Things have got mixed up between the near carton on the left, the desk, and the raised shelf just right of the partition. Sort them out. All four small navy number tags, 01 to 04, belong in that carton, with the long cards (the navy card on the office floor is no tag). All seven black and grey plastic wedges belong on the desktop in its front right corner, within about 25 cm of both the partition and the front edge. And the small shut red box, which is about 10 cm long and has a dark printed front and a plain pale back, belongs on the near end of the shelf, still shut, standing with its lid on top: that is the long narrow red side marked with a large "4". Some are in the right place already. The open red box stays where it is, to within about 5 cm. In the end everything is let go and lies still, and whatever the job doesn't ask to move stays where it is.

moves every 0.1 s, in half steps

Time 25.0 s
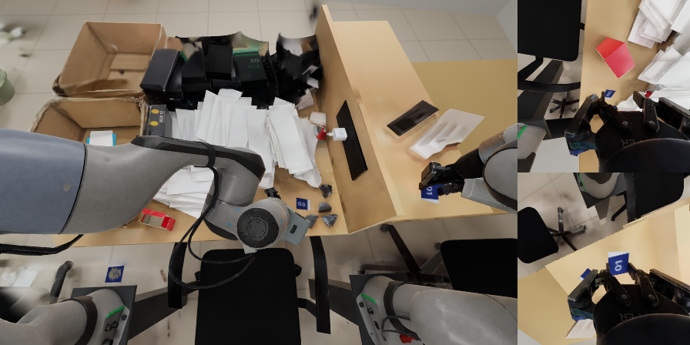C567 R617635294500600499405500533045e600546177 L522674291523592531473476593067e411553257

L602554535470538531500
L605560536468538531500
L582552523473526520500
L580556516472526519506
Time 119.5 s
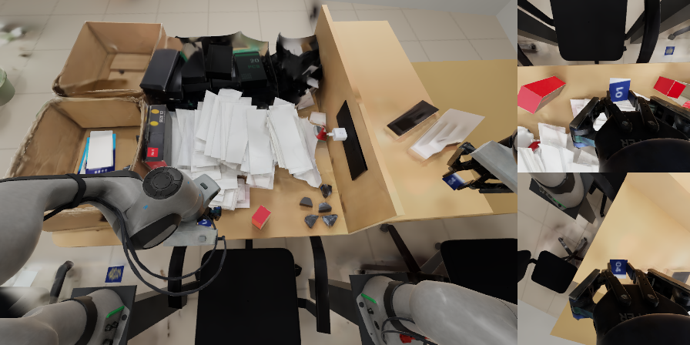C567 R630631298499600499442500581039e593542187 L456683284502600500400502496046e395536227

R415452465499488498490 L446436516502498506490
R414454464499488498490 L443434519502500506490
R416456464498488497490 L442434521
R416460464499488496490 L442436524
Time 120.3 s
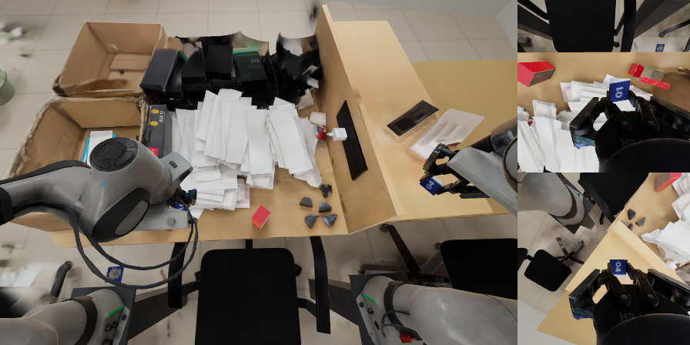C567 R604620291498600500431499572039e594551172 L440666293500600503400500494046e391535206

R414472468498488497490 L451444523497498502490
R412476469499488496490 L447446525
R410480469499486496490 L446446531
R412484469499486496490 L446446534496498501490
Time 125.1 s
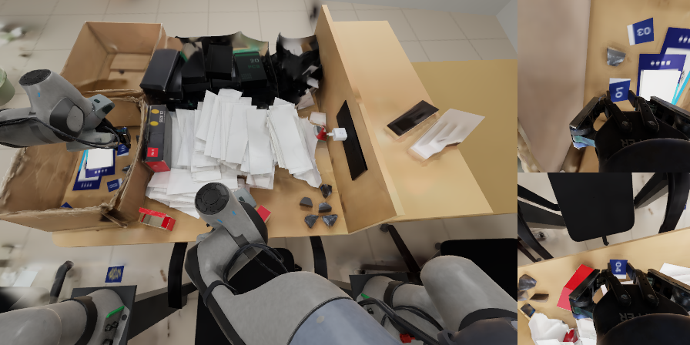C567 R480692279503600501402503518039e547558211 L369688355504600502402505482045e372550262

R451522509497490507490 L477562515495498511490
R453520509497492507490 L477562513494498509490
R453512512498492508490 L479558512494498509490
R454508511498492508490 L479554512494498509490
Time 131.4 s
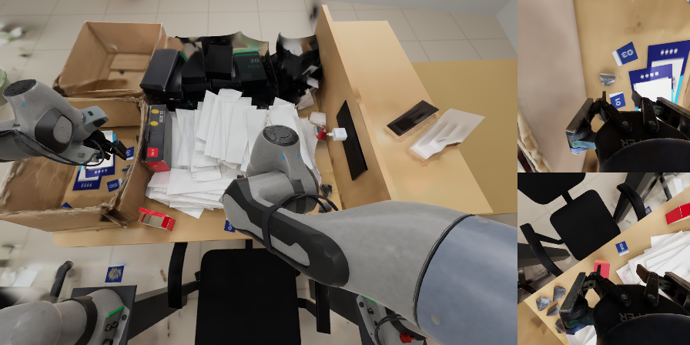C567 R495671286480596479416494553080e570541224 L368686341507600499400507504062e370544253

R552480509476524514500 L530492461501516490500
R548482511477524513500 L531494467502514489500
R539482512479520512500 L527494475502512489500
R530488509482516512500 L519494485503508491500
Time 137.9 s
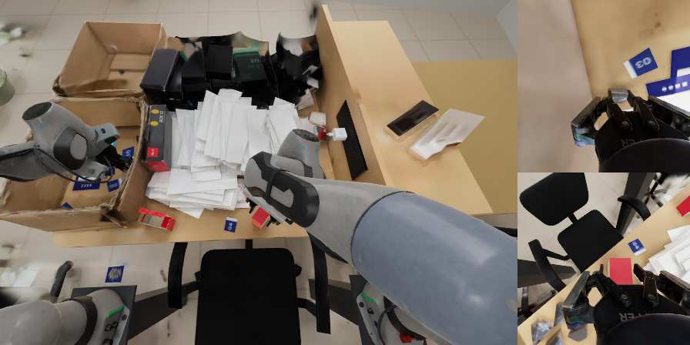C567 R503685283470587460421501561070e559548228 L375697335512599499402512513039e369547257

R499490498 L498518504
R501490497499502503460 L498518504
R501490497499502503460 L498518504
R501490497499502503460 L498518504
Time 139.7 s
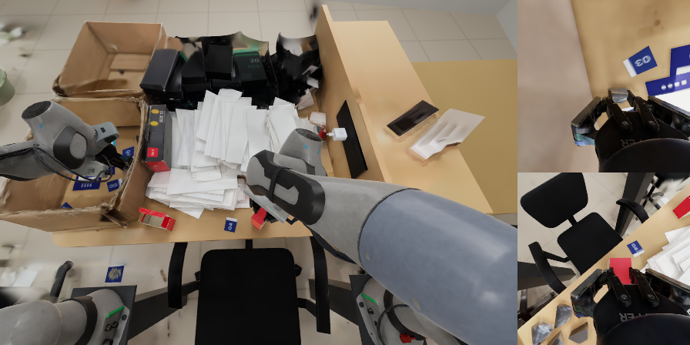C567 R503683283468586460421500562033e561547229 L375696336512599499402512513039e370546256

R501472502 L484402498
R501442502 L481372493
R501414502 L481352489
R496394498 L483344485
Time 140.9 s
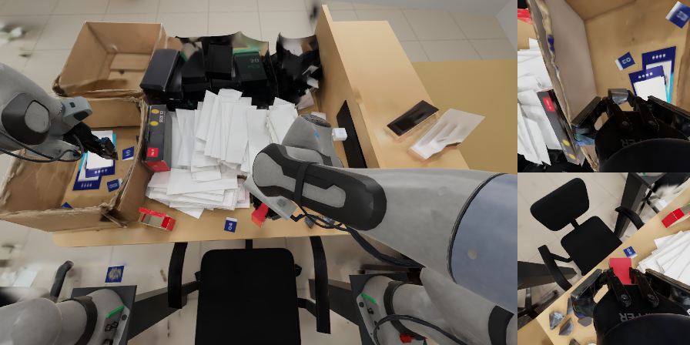C567 R503669282469586461421500562033e575539228 L371670336512599498401512512039e375538240

R499498506 L501494494
R499498506 L502494496
R499498506 L501492497
R498498504 L501494497
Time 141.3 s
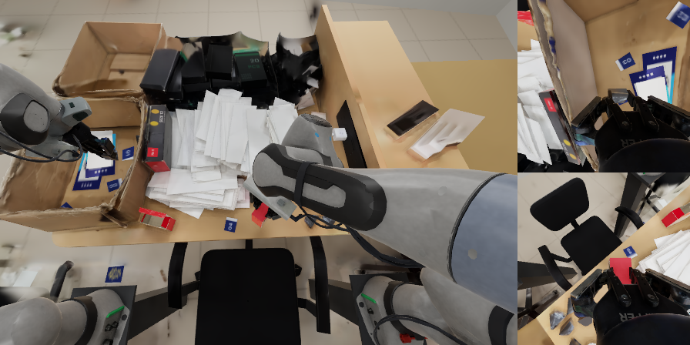C567 R503669283469587461422500562033e575539228 L371670336513599498402513512039e375538240

R498498504 L499496496
L499498498
hold
hold
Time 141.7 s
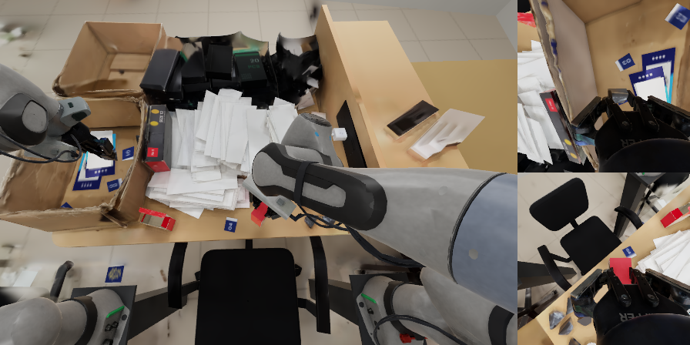C567 R503668283468587461422499562033e576539229 L371669336512599498402512512039e375538239

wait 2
R524480503506490508490 L508474490500502500490
R542466506509482513490 L517446479502506499490
R535460498508484519490 L516446480
R534442480503480534490 L530420469504508502490
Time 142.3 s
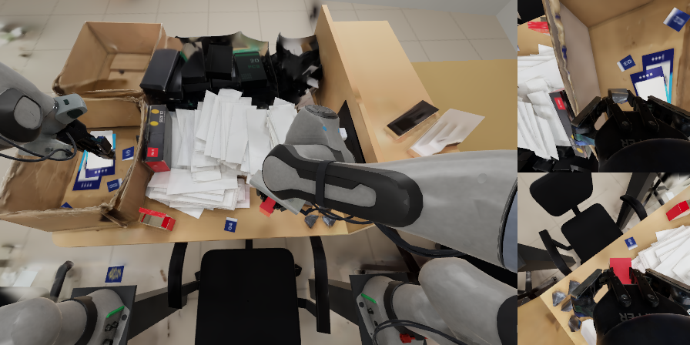C567 R509666289475591467417497556033e584537232 L372665334513599498402514514039e377537236

R544430469504472543490 L541404456502512503490
R553414472510468548490 L567398446502514503490
R558400479515466552490 L585398439504516502490
R551404483518468548490 L593424445505514504490
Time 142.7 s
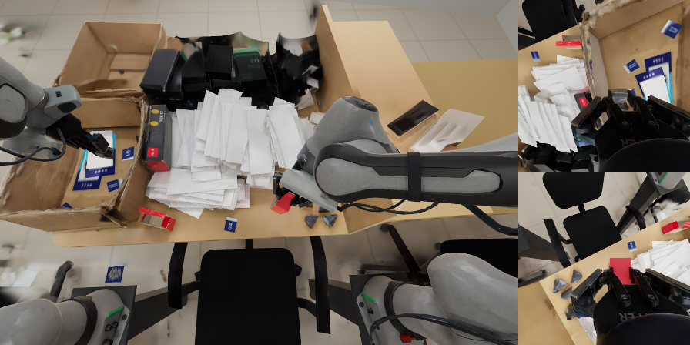C567 R521656290466588468411480541033e620538243 L383649327513599497403513522039e384534221

R546416482519468543490 L592450451505512504490
R541432478519468536490 L585472458505510504490
R541440475520468530490 L585490465502506503490
R544444476520468527490 L586498470502504503490
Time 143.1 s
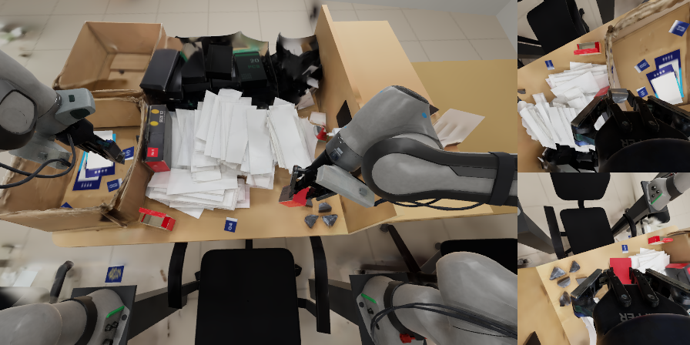C567 R529646291456585471411463526033e642545238 L396645320511599498405512530039e389534211

R545444477521468524490 L588500473501502502490
R548442478521468524490 L592502475502502503490
R549442480522470526490 L593502477
R546442479522470526490e600572441 L592504480505500504490
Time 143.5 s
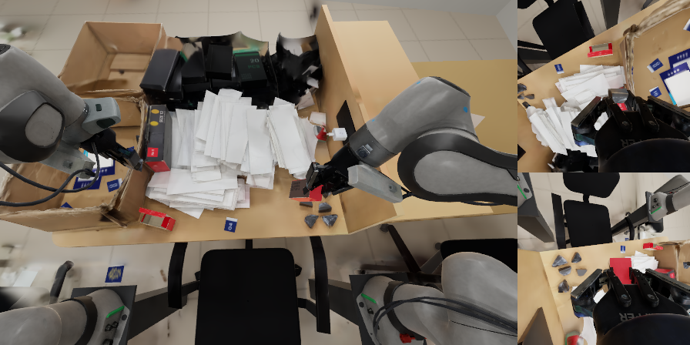C567 R538639292452584474412454511033e653551231 L410646315511599496407511534039e390534208

R548442478525470527490e596578439 L592506483505500504490
R547442476525468527490 L593508484507500503490
R545442477525468527490 L591510485507500503490
R546444479527468526490 L592512487507500503490
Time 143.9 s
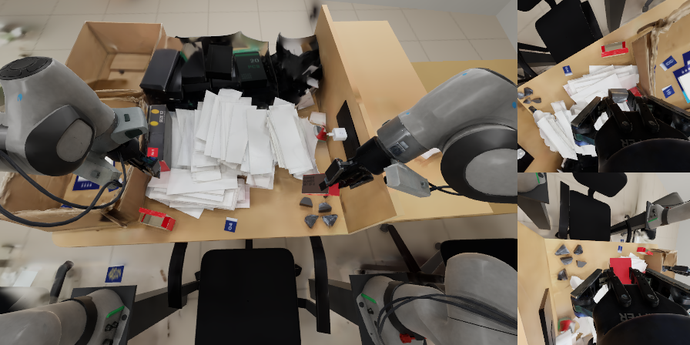C567 R547632293447582477417445495033e664560224 L424647311509600496408509537039e392535206

R546446479527470526490 L595514488506500501490
R546448479528470525490 L596516489506500501490
R547450481528470525490 L600518492504500499490
R547450481530470523490 L604522494504502499490
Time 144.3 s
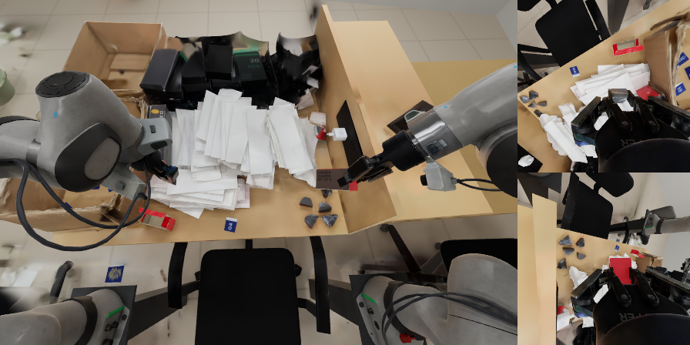C567 R555626294443580480423440480033e671568217 L434649307507600498409507540039e393535205

R546450482530470523490 L607524494
R548452485530470523490 L610524497502502499490
R549452487530470523490 L613524500502502499490
R551454490530470523490 L612520503502504499490
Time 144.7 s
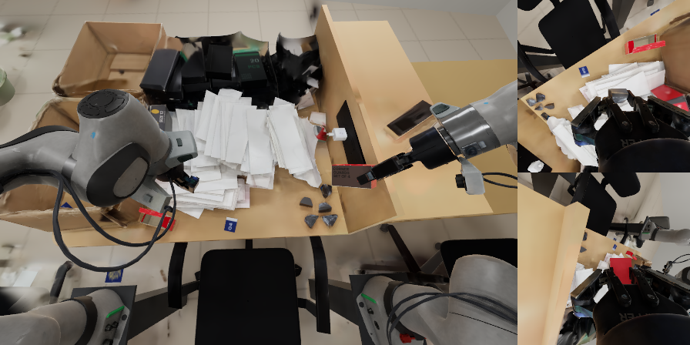C567 R565620295438577484432437462033e677579208 L449653301506600498410506543039e394535209

R552456492530470523490 L613522504
R552458492530472523490 L614522506503504501490
R551460493530472523490 L616522505
R551462493532472522490 L619522503502504499490
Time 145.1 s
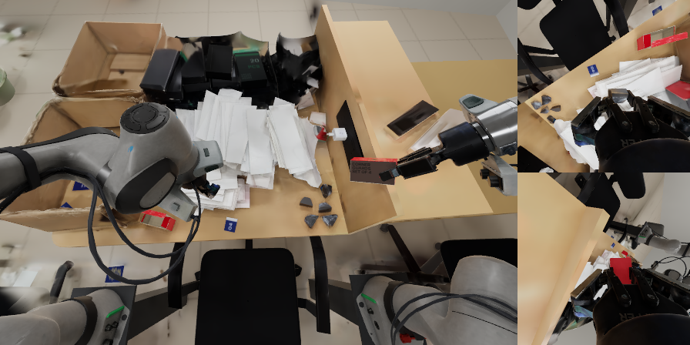C567 R574616296434574487441438449033e679588204 L460656299504600499411504545039e394535215

R552464492534472523490e508558461 L621522502502504499490
R551466493534472523490e501546458 L621524502501504497490
R555470492535472520490 L624526502501504497490
R555472492533472521490 L625526501499504496490
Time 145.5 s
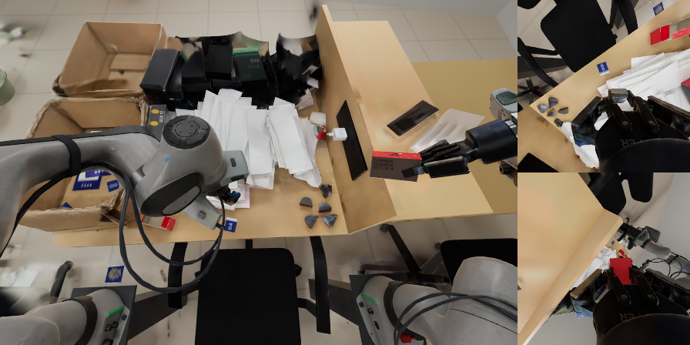C567 R586612297429570491452443433033e680595197 L475659295502600500413502549039e396536227

R553472494533472521490e494524461 L627528500499504496490
R553478494533472521490e492520462 L629530499
R554482495533472521490 L628532497499502496490
R552484492533472521490 L624534499499502496490
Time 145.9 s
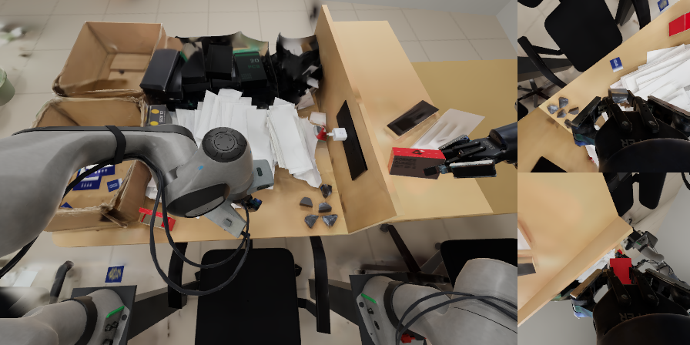C567 R596611299426567494461451422033e679598192 L488662292502600500415502552039e398539238

R554488491534472523490e487510463 L620536500499502498490
R555492492536472522490e486508464 L618540501500502500490
R556498494536474522490 L615542500
R558504493535476520490 L615544500501502502490
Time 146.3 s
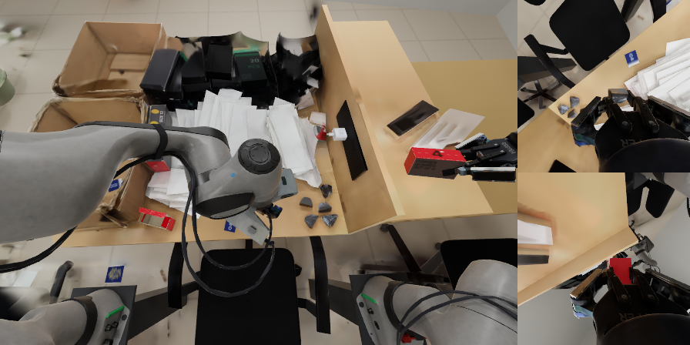C567 R610614300422562497473463411033e677601187 L504667288502600499417502556039e404546249

R557510496535476520490e488498474 L614548502
R557514499538474521490e488496479 L612550503501500502490
R558522500538476518490 L612554503502500503490
R558528500536476515490 L609560502502500503490
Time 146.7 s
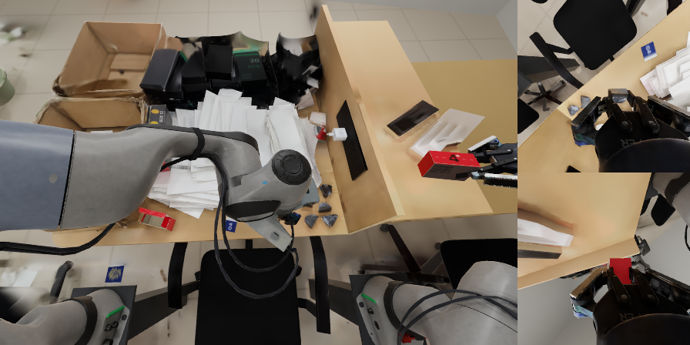C567 R622619301418557500483476404033e676603184 L517671285502600498419502559039e413553255

R556532501535478513490e494486494 L609564502502500503490
R550544503534480511490e495482496 L603576504
R544554505530482509490 L595586506504498502490
R537560502525484505490 L585590509505498504490
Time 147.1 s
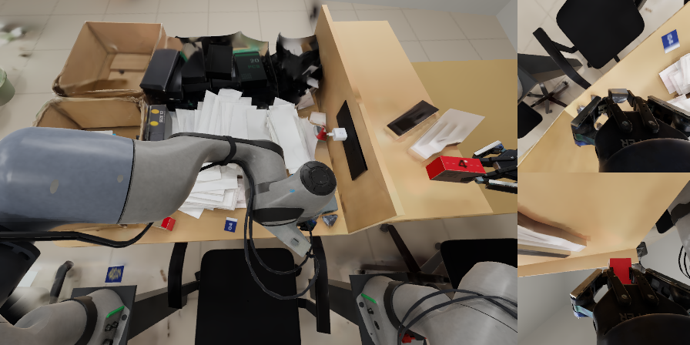C567 R632627302414551503490489401033e676605183 L529678282501600498421502561039e422562259

R519540500518486502490e494460502 L564574513505498504490
R503534498514488500490e492450503 L547572517505496504490
R495532496511488498490 L535568520507494503490
R491534497508490494490 L527566523508494502490
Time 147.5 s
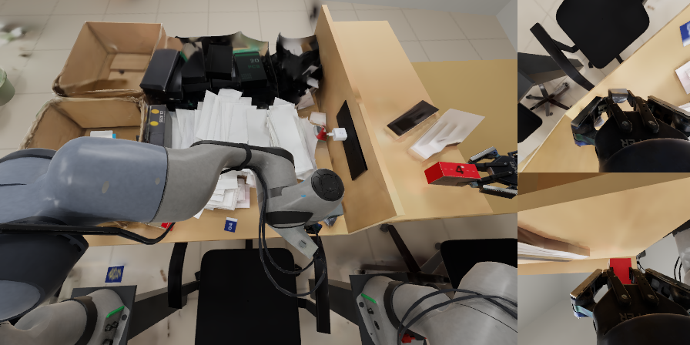C567 R636634302412548503493494400033e676606183 L534686281500600497422502562039e428569261

R489534498508492494490 L523564521508494502490
R488526501508494494490e489444502 L524556518507494500490
R487522502507494496490e489444502 L525552517507494500490
R484520501507494496490 L525550517508494497490
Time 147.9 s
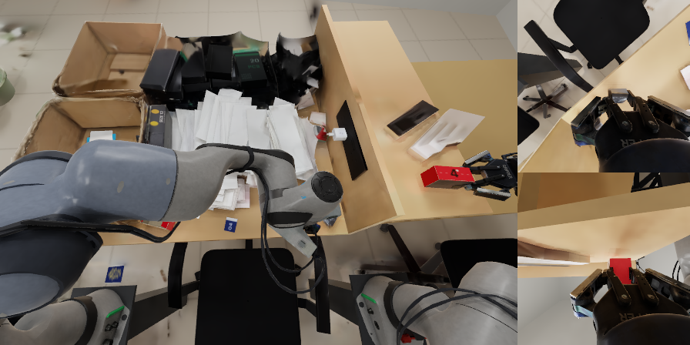C567 R637638302413548502494495400033e676605183 L534690281499600496421501562039e429572262

R484518501507494496490 L525550517508494497490
R481516500507494496490 L523552516508494497490e529536500
R481516500507496496490 L523552516509494499490e531536499
R479514502507496496490 L523548513509494499490
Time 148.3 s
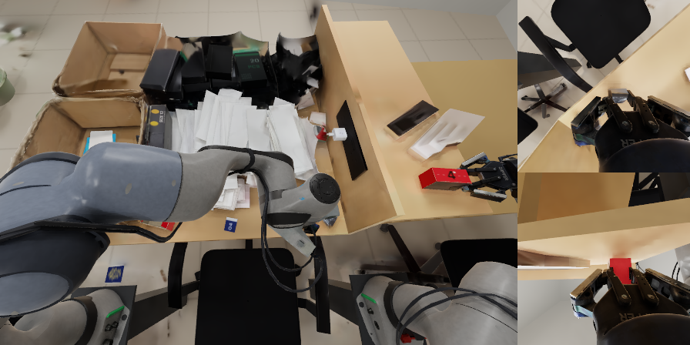C567 R637641302413548502494494400033e676603183 L534693282499600497421501562039e430573262

R479510502507494496490 L524542511506494498490
R478506500507494496490e491454501 L524536511506494498490
R477502501507494496490e491454501 L522534512505494497490
R477500501507494496490 L520532513506494498490
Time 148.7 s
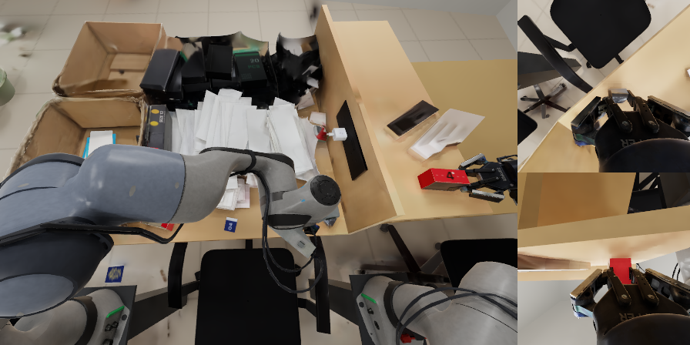C567 R638642302413548502494494400033e676603183 L534694282499600497421501562039e431574262

R477500501507494496490 L520532513506494498517
R477498501507494496490 L519530511506496498517
R478496500505496497490 L516522506503498498517
R482496498 L509512503502500499513
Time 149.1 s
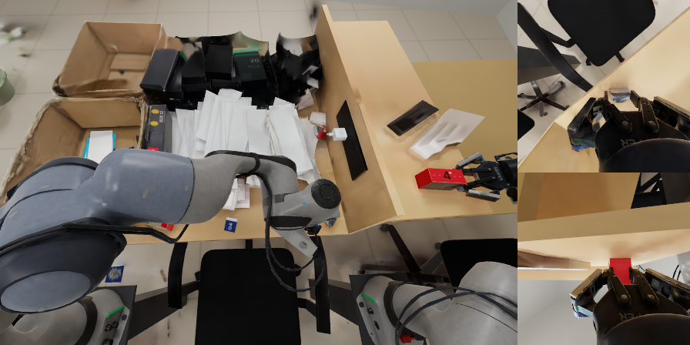C567 R636643303413550502496497400033e675601183 L537698283500600499420500560055e433577262

R489494495 L503502505
R497494495 L498494504
R502494496 L497492502
R503494498 L494494499
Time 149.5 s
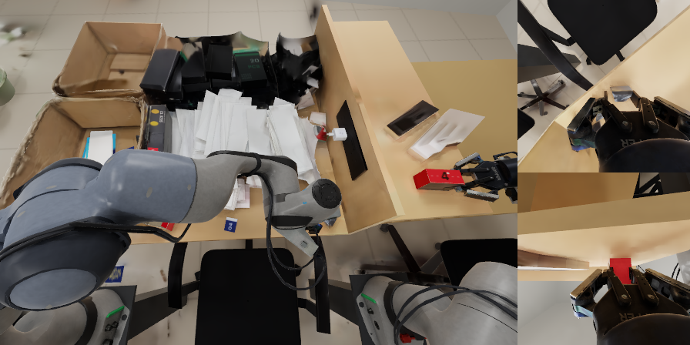C567 R634642302414551501497497400033e675597184 L538698283500600500420500560056e434578262

R502496499 L493494497
R500496500 L493494497
R501496502 L493494497
R499496503 L493494497
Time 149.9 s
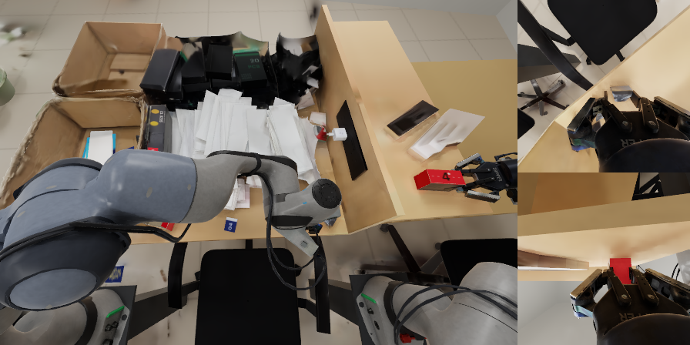C567 R635642302414551502496497400033e674596183 L538698283500600500420500560056e434578262

R499496503 L493494497
R499496503 L493496497
R499496503 L493496497
R499496503 L492498496
R499496503 L492500496
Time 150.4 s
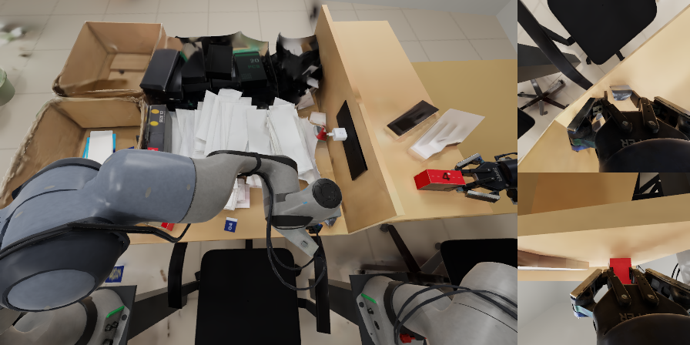C567 R635642302414551502496497400033e674596183 L538698284500600500420500560056e433578262

R499496503 L492500496
R499496503 L493500497
R499496503
R499496503
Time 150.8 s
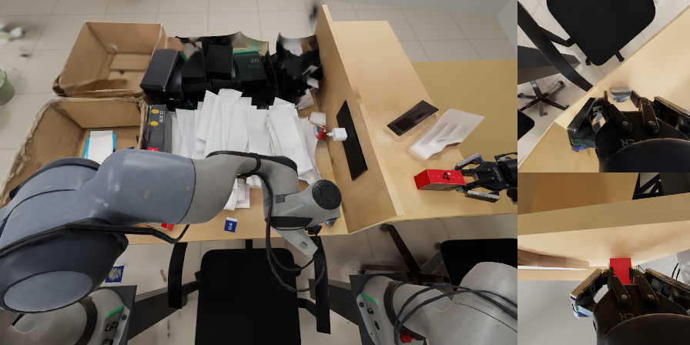C567 R635642302414551502496497400033e674597183 L537698283500600500420500560056e433577262

hold
hold
hold
hold
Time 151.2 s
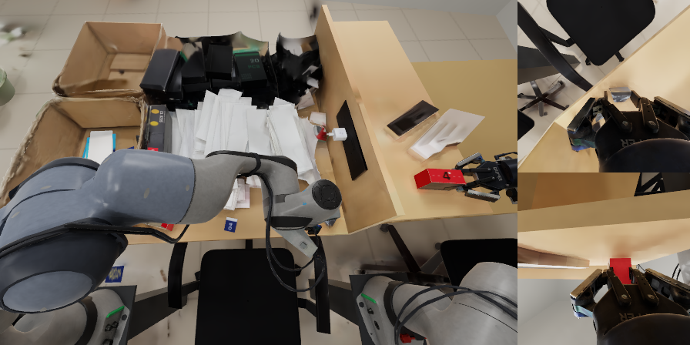C567 R635642302413550503496498400033e674598183 L537698283500600500420500560056e433577262

hold
hold
hold
hold
hold
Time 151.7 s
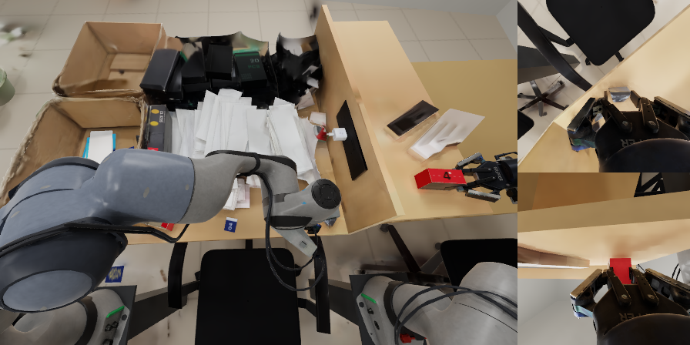C567 R635642302413550502496498400033e675598183 L537698283499600500420500560056e433577262

R500502500497500499533
R500502500499500498533
R500502500499500498533
R502502499500500500525
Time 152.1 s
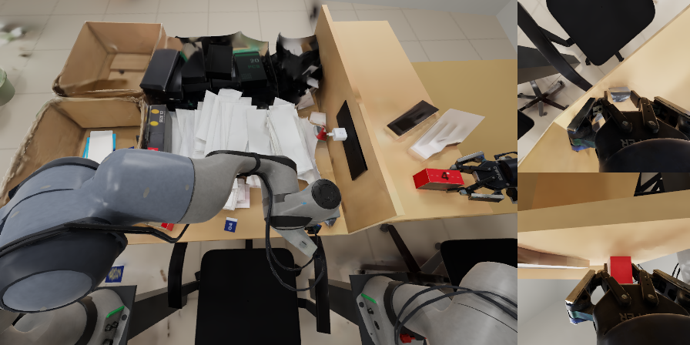C567 R635642302413550502496498400060e675598183 L537698283500600500420500560056e433577262

R502502499500500500512
hold
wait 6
R513486498 L502468499
R529468497 L502438499
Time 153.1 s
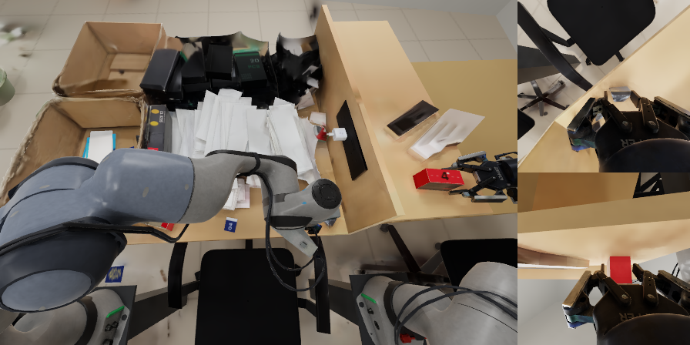C567 R635641302413550502496497400066e675598183 L537696283500600500420500560056e432576262

R542444499 L466420499500492500500
R549424501 L427414498499484503500
R538414503 L396438495499478503506
R528416506 L380464493499474503506
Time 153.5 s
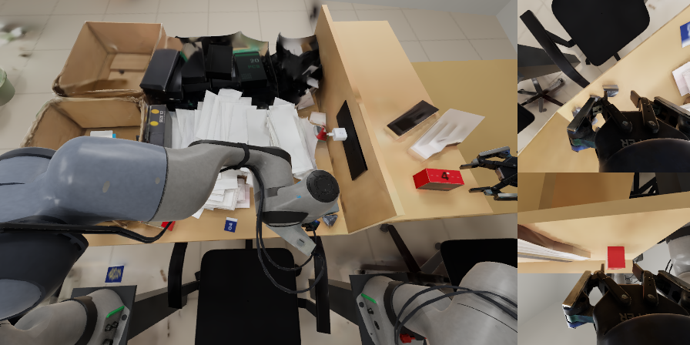C567 R643632301414551503496498400066e675597184 L530686284500600500417500556059e426567261

R518420505 L382486489498472501506
R505420504e496458515 L390498486499472498506
R495418503e492452513 L396504485499472498506
R491418504 L402502486501472497505
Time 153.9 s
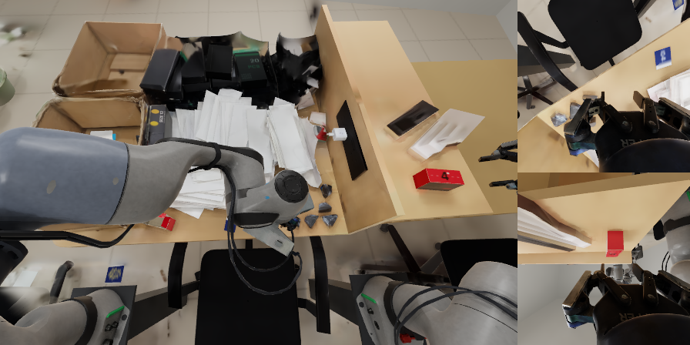C567 R644621302413549503496499400066e675595185 L513687283498600500411498546068e417558258

R491444504 L405500486499472496500
R493468504 L406496488499472496500
R496488505495500496500 L406494492501472497500e459446448
R498494504493500497500 L407496494502472496500e462450446
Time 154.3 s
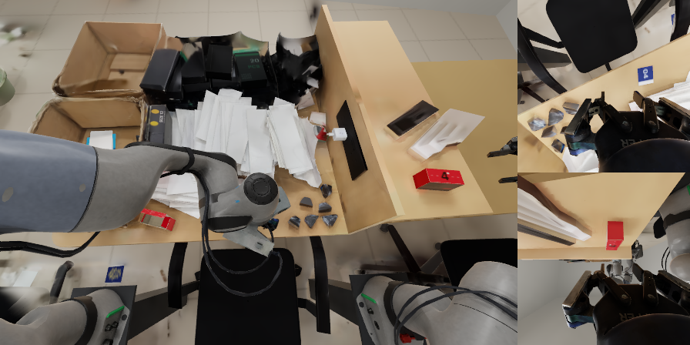C567 R643615302413549503496500400066e674594185 L498689282498600498407499536068e410552255

R498494504494500499500 L411498496504472495500
R499498503495500496500 L420500498504474495500
R502502503495500496500 L441496501504478495500
R503504501 L457502504504482495500
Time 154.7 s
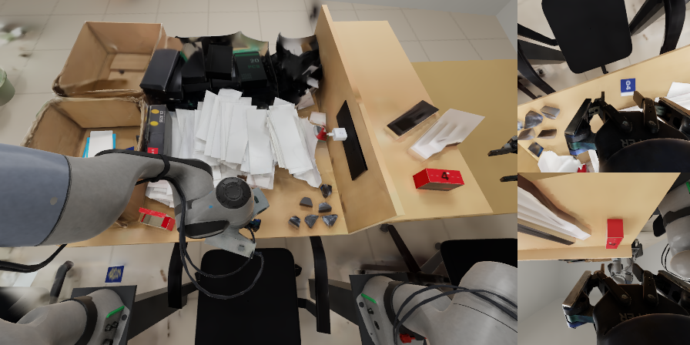C567 R643614302413549502496497400066e674591186 L484692280498600499404498527068e406547250

R503504501 L473506506504484495500
R503504501 L482508505502486496500
R502504499 L487508506502488496500
L494506509504490495500
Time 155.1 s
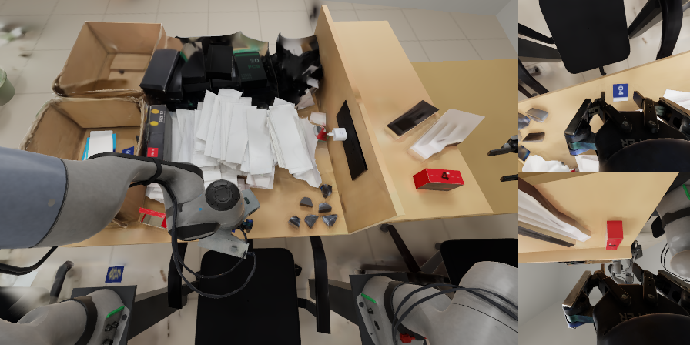C567 R643615302414551502496496400066e673588186 L479695279498600498402498522068e405546250

L498504511504492495500
L501504512504492495500
L501504512504492495500
L502504513507492496500
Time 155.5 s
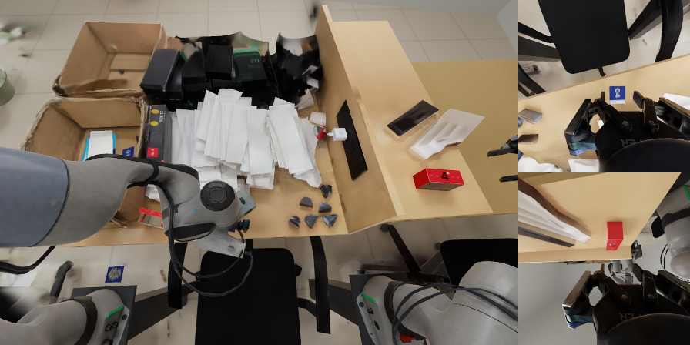C567 R643615302414550502496497400066e673588186 L477697279498600497402499519068e405547250

L503502512507494496500
L509500513507496496500
L513496513507498496500
L516494513507498496500
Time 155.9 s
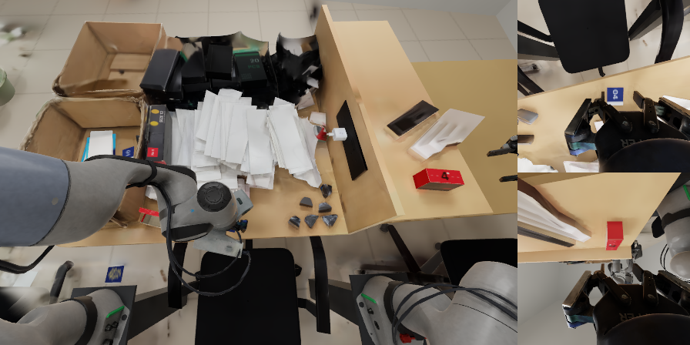C567 R643615302414550502496497400066e673588186 L475698279498600497402499518068e405547250

L518494512505498497500
L516492513505498497500
L515494512
L512494511
